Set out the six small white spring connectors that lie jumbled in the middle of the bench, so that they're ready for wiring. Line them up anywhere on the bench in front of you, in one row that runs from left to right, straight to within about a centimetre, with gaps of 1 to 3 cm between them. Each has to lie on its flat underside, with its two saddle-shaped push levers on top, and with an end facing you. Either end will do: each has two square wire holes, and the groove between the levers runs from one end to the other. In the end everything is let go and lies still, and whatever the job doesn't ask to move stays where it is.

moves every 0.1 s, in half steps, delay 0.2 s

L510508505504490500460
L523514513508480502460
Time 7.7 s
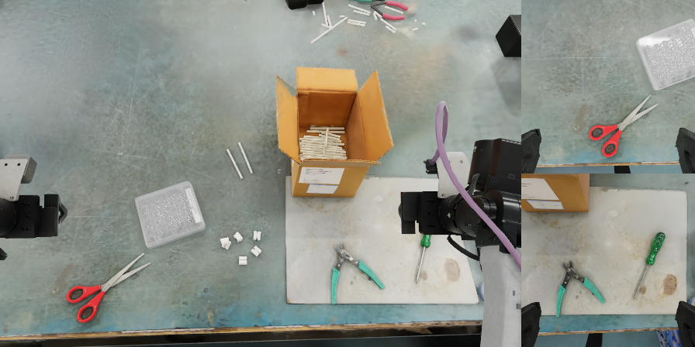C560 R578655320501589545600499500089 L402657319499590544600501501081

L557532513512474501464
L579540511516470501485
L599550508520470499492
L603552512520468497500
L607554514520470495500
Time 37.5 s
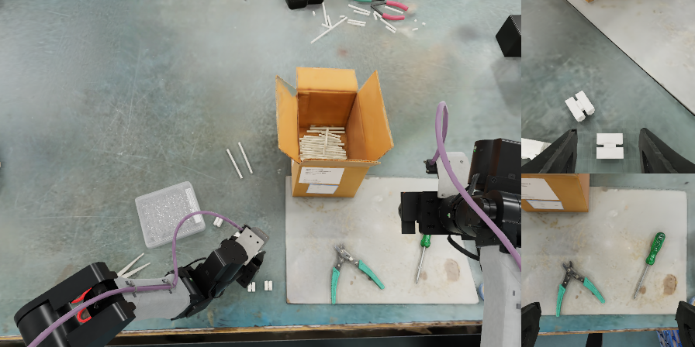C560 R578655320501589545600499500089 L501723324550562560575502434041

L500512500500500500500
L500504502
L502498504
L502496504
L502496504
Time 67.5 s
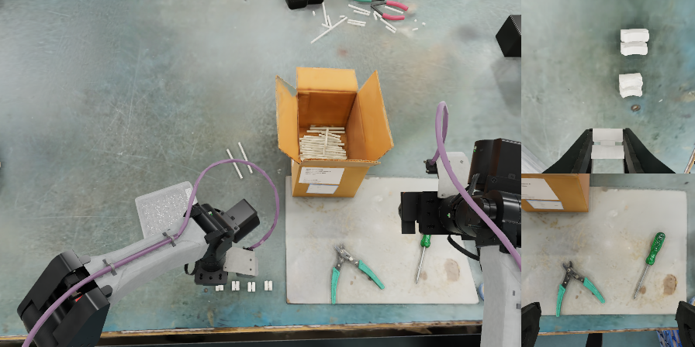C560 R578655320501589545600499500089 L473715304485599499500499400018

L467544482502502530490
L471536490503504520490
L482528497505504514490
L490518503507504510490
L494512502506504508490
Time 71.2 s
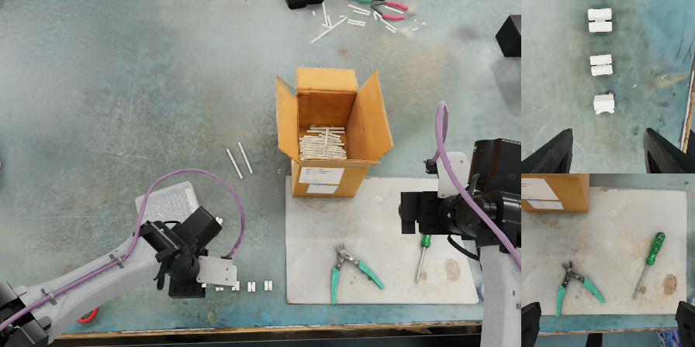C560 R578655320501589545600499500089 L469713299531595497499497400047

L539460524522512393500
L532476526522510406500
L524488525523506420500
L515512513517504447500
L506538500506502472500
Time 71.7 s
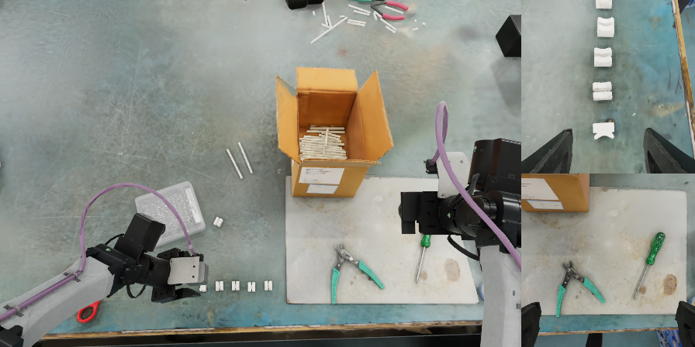C560 R578655320501589545600499500089 L469716300572570501502499400047

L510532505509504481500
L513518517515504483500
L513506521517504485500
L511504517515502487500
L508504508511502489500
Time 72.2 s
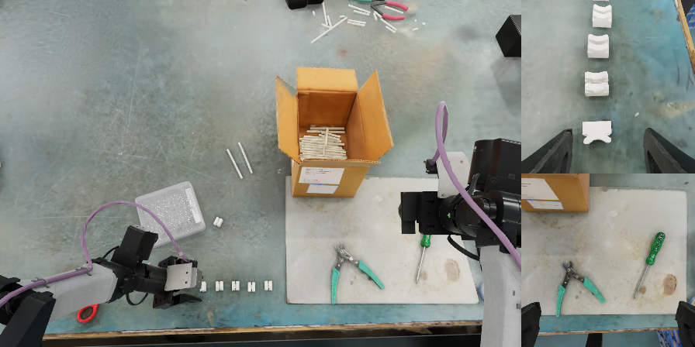C560 R578655320501589545600499500089 L469724299575566499502497400047

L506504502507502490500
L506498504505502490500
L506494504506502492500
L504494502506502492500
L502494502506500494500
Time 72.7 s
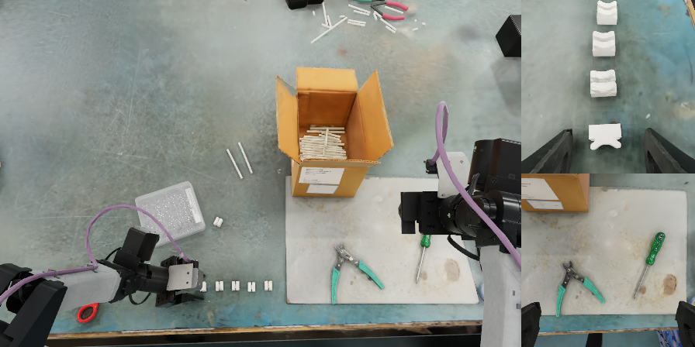C560 R578655320501589545600499500089 L469726300577564500501499400047

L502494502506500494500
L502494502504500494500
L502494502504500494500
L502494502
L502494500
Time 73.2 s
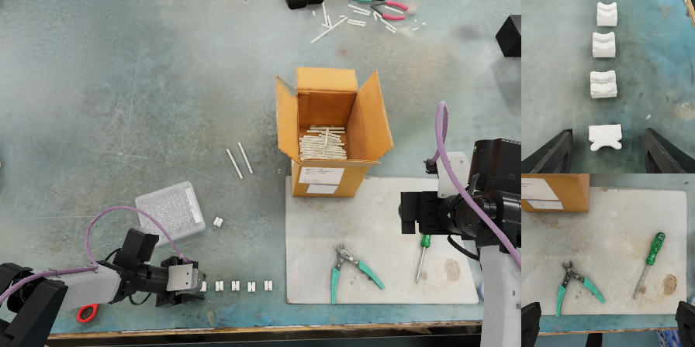C560 R578655320501589545600499500089 L469726300577563501501500400047

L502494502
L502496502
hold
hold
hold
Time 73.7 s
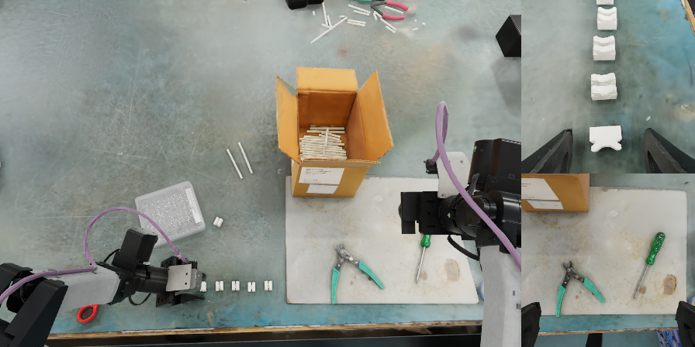C560 R578655320501589545600499500089 L470726300579562501501501400047

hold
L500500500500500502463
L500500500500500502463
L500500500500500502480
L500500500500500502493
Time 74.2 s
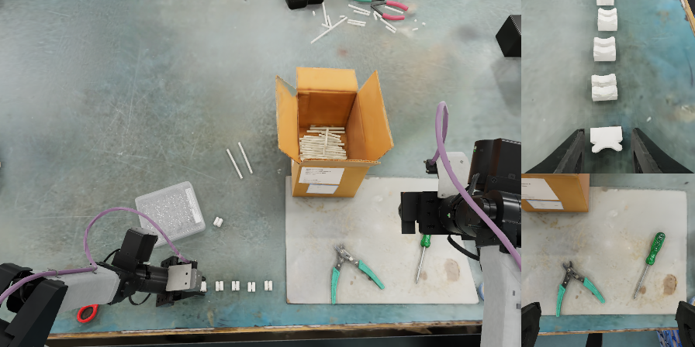C560 R578655320501589545600499500089 L470726300579562501501501400018

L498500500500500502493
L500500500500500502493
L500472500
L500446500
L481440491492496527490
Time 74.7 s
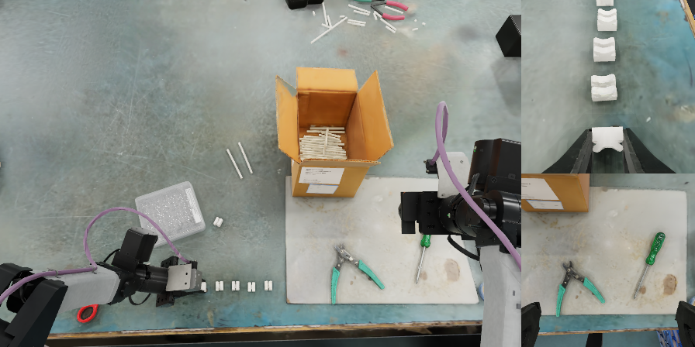C560 R578655320501589545600499500089 L470725300579562501501500400018

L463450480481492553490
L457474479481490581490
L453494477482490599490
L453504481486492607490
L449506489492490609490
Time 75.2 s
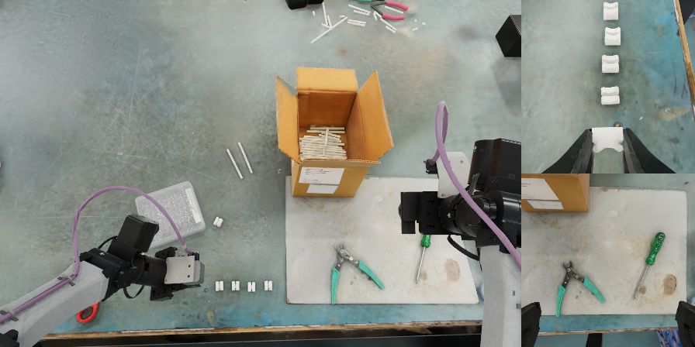C560 R578655320501589545600499500089 L469712300560580502501501400018

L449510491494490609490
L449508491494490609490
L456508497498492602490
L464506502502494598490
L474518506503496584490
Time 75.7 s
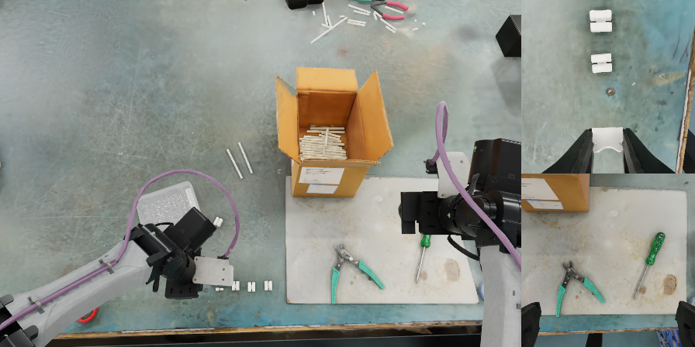C560 R578655320501589545600499500089 L468712300506600500500500400018

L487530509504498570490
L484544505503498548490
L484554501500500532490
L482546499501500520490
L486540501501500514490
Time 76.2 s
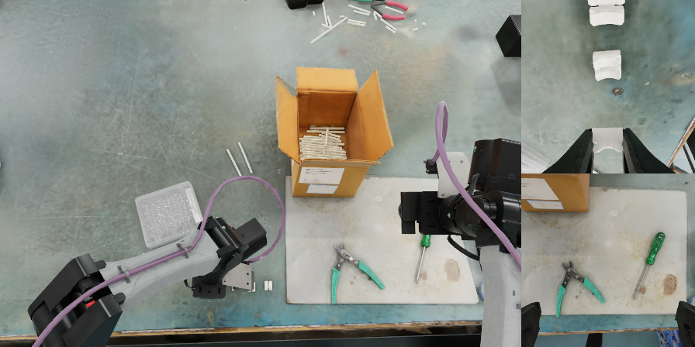C560 R578655320501589545600499500089 L469719301472596500499500400018

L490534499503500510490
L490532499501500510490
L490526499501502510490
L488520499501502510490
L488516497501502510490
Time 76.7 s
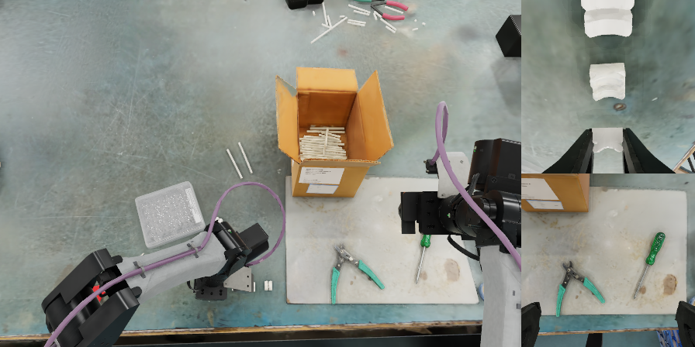C560 R578655320501589545600499500089 L469723301470595500500500400018

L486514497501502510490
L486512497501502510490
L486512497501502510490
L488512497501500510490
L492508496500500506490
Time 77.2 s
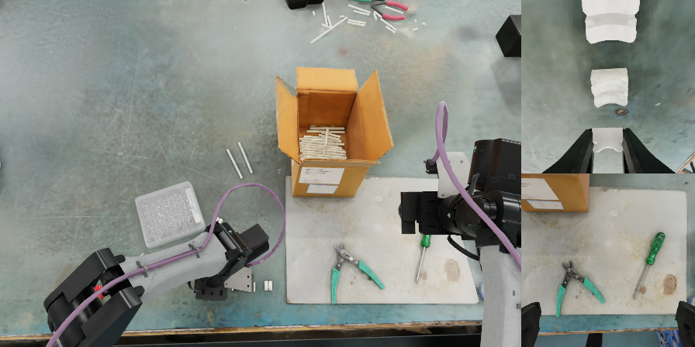C560 R578655320501589545600499500089 L469724301469595501499500400018

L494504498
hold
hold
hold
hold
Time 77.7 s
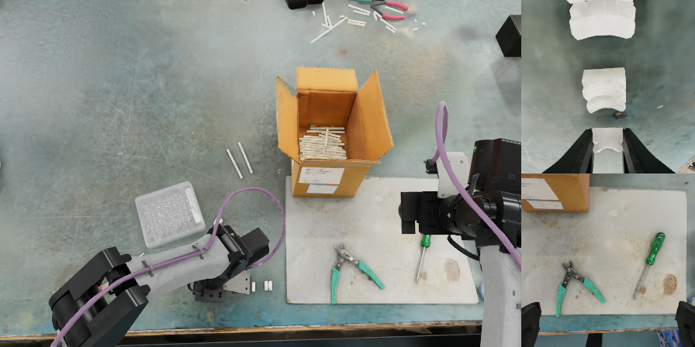C560 R578655320501589545600499500089 L467726301466594501499500400018

L500498500500500500519
L500498500500500500519
L500498500500500500515
hold
hold
hold
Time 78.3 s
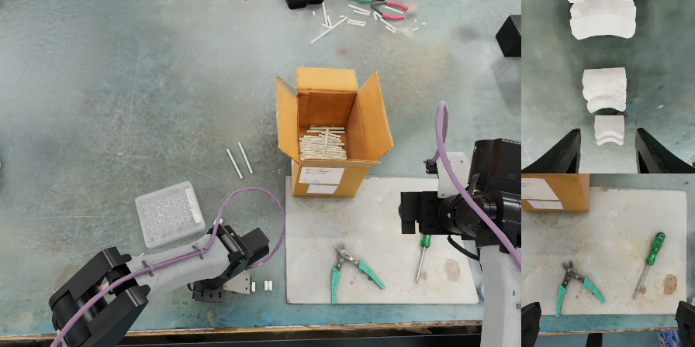C560 R578655320501589545600499500089 L467726301466594501499500400036

L502470500
L502444500
L504428526498512498500
L509422552496526494500
L515438587495538490505
L513458613495542488505
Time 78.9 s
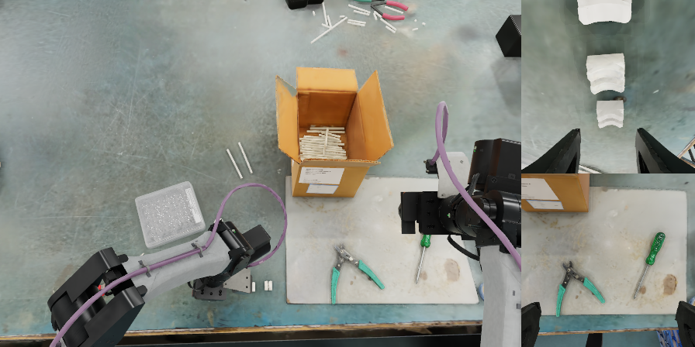C560 R578655320501589545600499500089 L470718305468595502493500400037

L511480626493544488500
L511502624490544493500
L513514613490542493500
L516514607494538492500
L515520589495530490500
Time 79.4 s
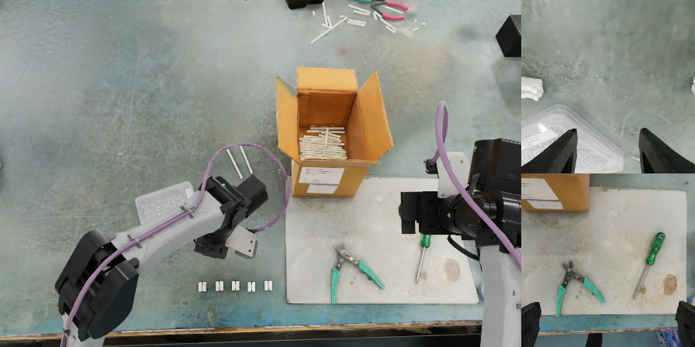C560 R578655320501589545600499500089 L473715328476597507475501403041

L517526577497522490500
L509536546496514494500
L506542526496508496500
L507530512498504496500
L507518510500504494500
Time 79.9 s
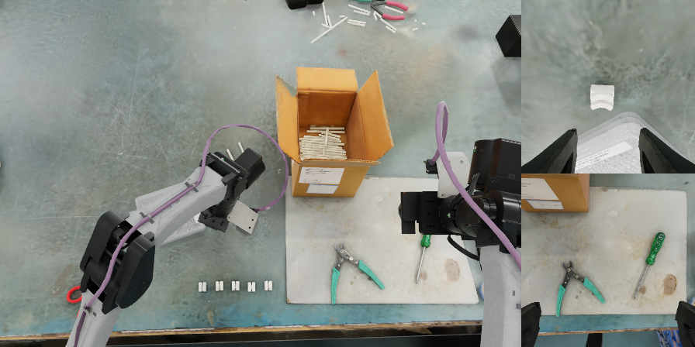C560 R578655320501589545600499500089 L474719340478597508465500406041

L506514508
L504514506
L504510506
L504510504
L502510504
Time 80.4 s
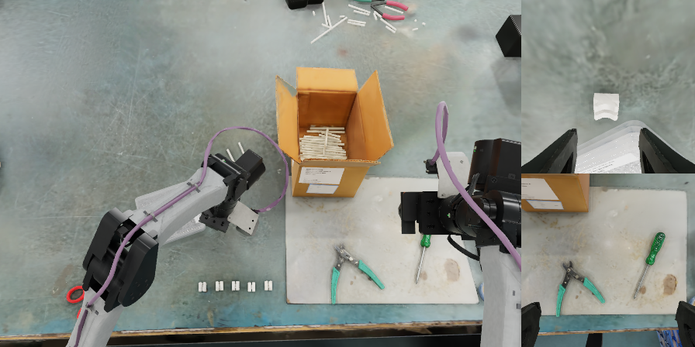C560 R578655320501589545600499500089 L474721341479597509464501407041

L500508502
L498506500
L498506498
L500504498
hold
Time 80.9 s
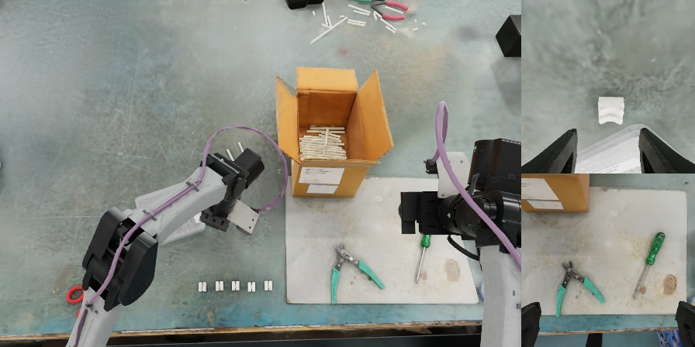C560 R578655320501589545600499500089 L475722342481598509463501407041

hold
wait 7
L502508504502502500500
L506518506502506498500
L504526504502506500500
L500532498
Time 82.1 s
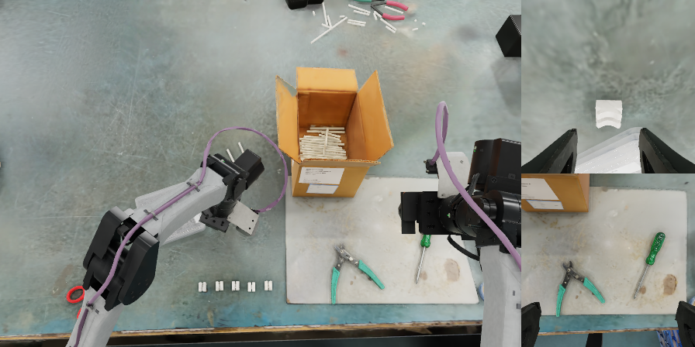C560 R578655320501589545600499500089 L475722342481598509463501407041

L498532494
L498526492498504502500
L500518496
L500512498
L500510496
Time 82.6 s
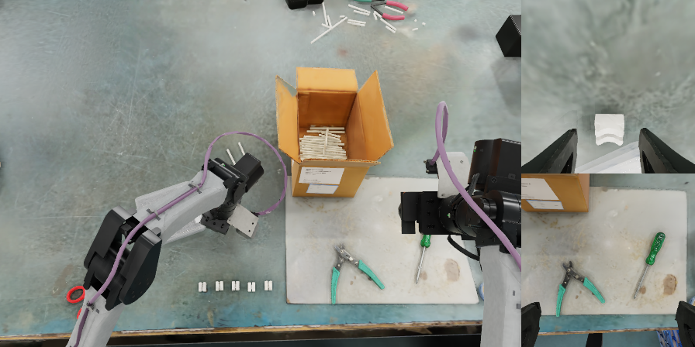C560 R578655320501589545600499500089 L475726342482598509461501408041

L500510496
L500510496
L498510496
L498510496
L498506496
L500502500
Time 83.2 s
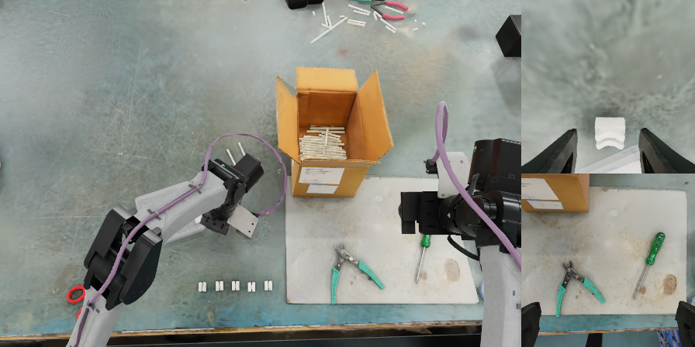C560 R578655320501589545600499500089 L474727341481598509461501408041

hold
hold
hold
L502500500500498500470
L502500500500498500470
L500500500500498500483
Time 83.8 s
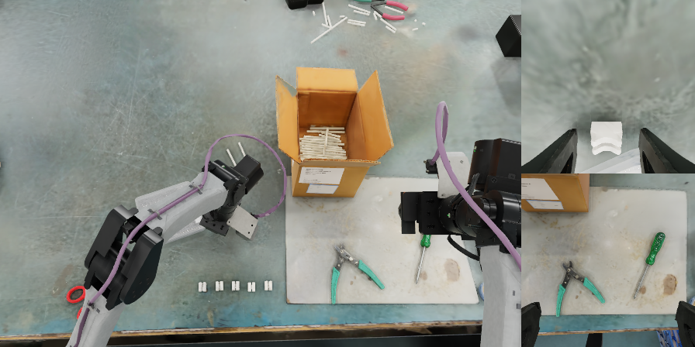C560 R578655320501589545600499500089 L474727341481598509461500408028

L500498502500498500493
L500498502500500500493
L500498502500500500493
L502472500
L502444500
L495426480502490498490
L484420459502478498490
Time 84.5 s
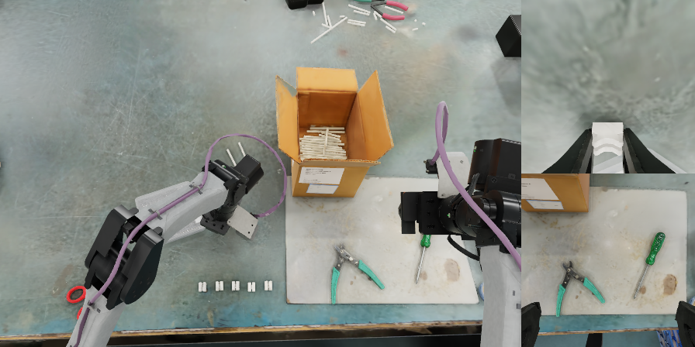C560 R578655320501589545600499500089 L475725342481598509461501408018

L469430420504468498490
L462436394506460496490
L459450378508458494490
L465462384510456491490
L467478392509458489490
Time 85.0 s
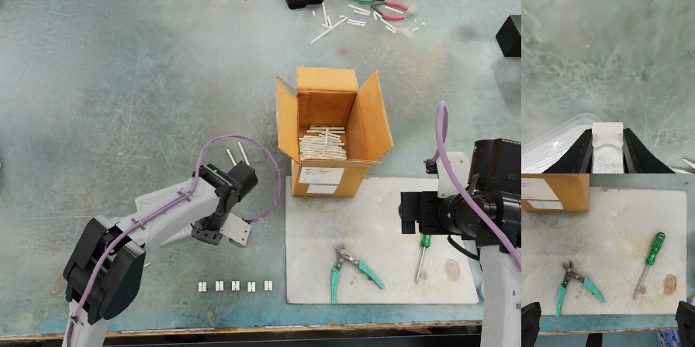C560 R578655320501589545600499500089 L467718326477597503476498403018

L472486397509460489490
L477500415509468489490
L484510429511474489490
L491524454508484492490
L492532470506492494490
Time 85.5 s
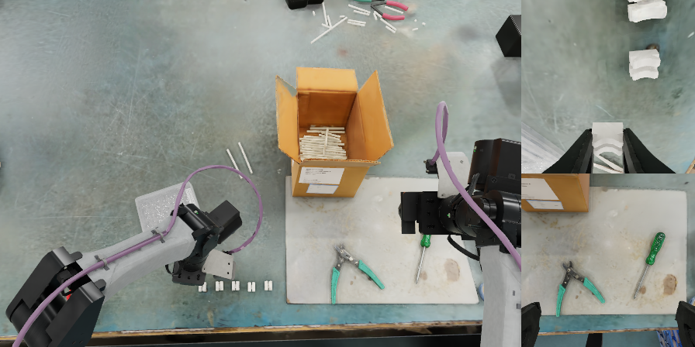C560 R578655320501589545600499500089 L458719303476597499496498400018

L502528492506496494490
L506524498506498494490
L508518502506498494490
L506520500504498496490
L502514496
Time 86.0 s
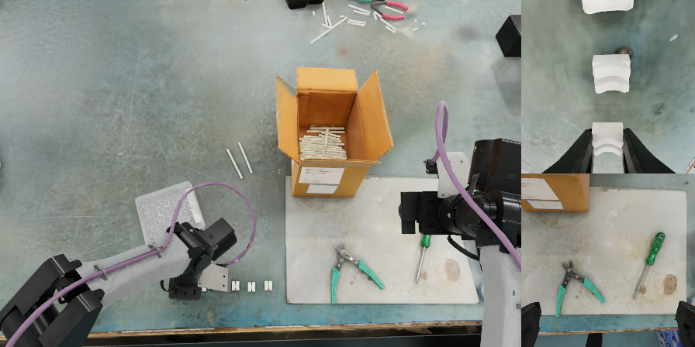C560 R578655320501589545600499500089 L458725301478598500499500400018

L502508496
L502504494
L500502494
L500502494
L498502492
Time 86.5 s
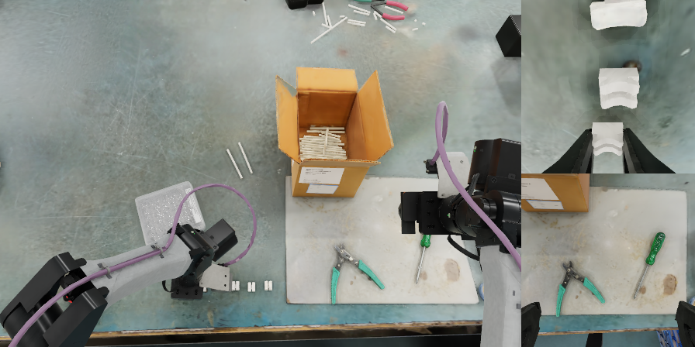C560 R578655320501589545600499500089 L458726302479598501499501400018

L500500494
L500498496
L502496500
L502496502
L502496502
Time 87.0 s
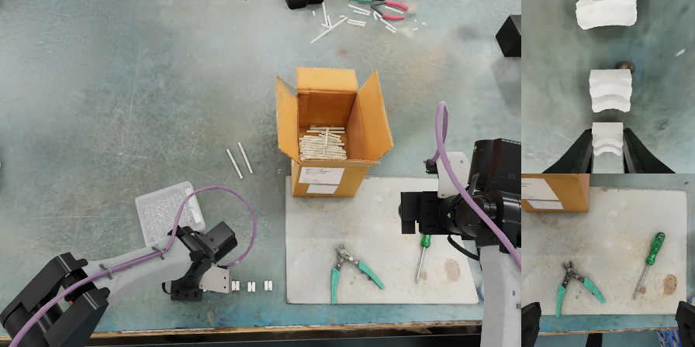C560 R578655320501589545600499500089 L458727301478598500499500400018

L502494502
L502494502
L502494502502500498519
L500496502502500498519
L500496500500500498515
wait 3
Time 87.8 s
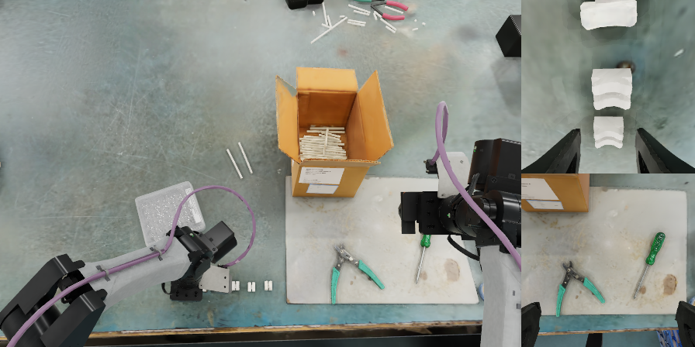C560 R578655320501589545600499500089 L458726301479598501500501400036

L498474500
L498446500
L498414494496504498500
L501390490492506494500
L501396490492510468515
L501410490491512444515
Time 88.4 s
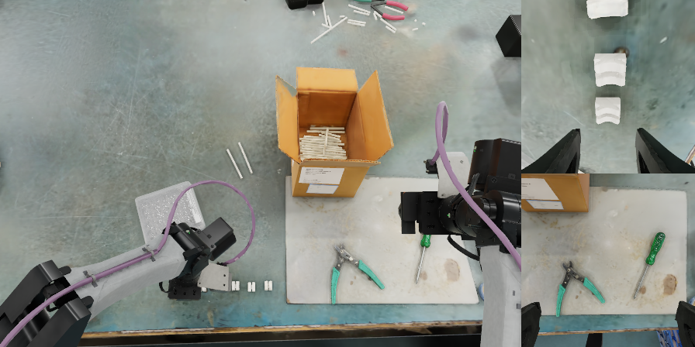C560 R578655320501589545600499500089 L459716301482598502499502400036

L487430491492512430509
L485448491493512424500
L488466493496512428500
L494472496498512432500
L498476502503510442500
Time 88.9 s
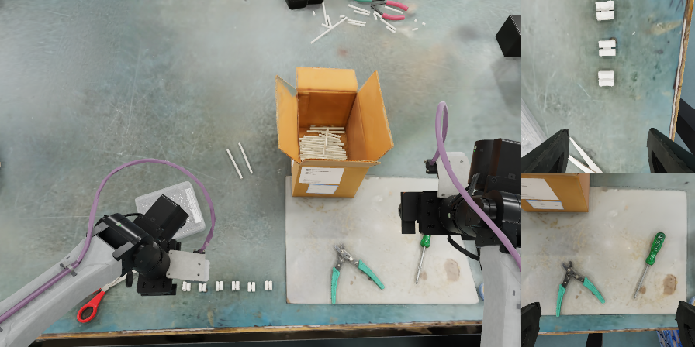C560 R578655320501589545600499500089 L453701299524597500500500400051

L500478504503508448500
L498484506504506462500
L497488510502502472500
L502492508503502482500
L506494506503504488500
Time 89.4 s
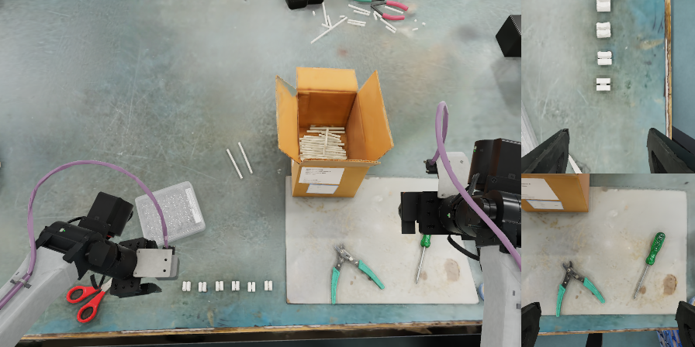C560 R578655320501589545600499500089 L450698299545589500501500400051

L508496504504504492500
L506496506504502494500
L506498506502502494500
L506498506502502494500
L504498506
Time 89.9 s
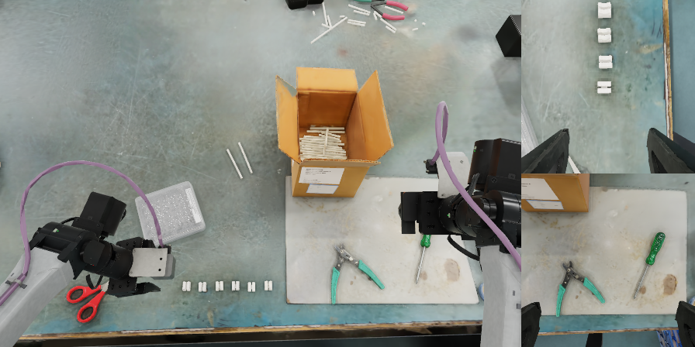C560 R578655320501589545600499500089 L450698300548588500501500400051

L502500506
hold
hold
hold
hold
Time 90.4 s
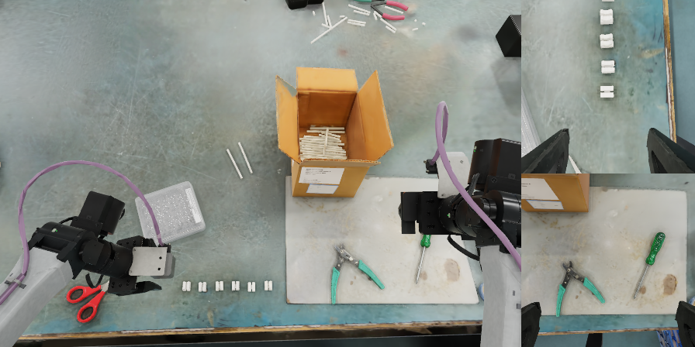C560 R578655320501589545600499500089 L451697300550587501500502400051

hold
hold
hold
hold
hold
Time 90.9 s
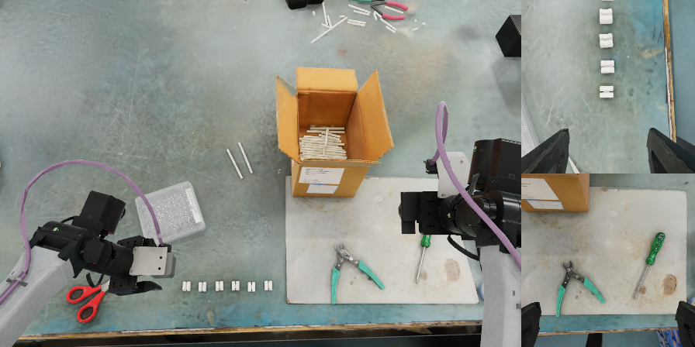C560 R578655320501589545600499500089 L451698300550587500500501400051

hold
hold
hold
hold
hold
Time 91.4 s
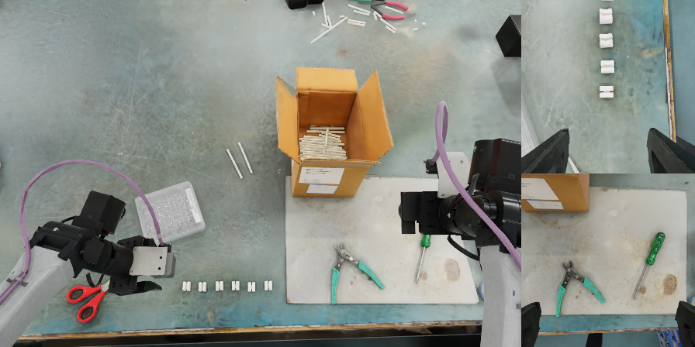C560 R578655320501589545600499500089 L451698300550587500500501400051

hold
hold
hold
hold
hold
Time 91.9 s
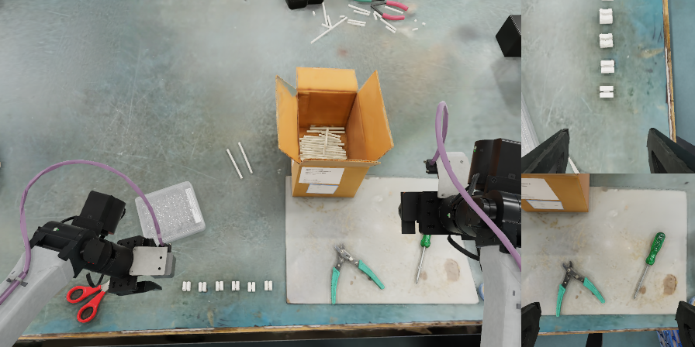C560 R578655320501589545600499500089 L451698300550587500500501400051

done
